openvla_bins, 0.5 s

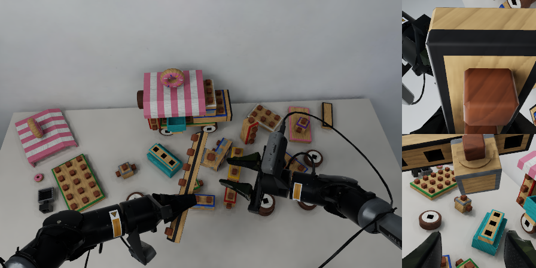R 62 83 658, -90 -14 41, 32 -86 40, 44. L -30 133 602, 86 -15 48, -46 16 87, 31. Camera 800, 0 -54 -84

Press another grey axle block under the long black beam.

128 128 128 128 128 128 116 103 92 117 164 99 100 0
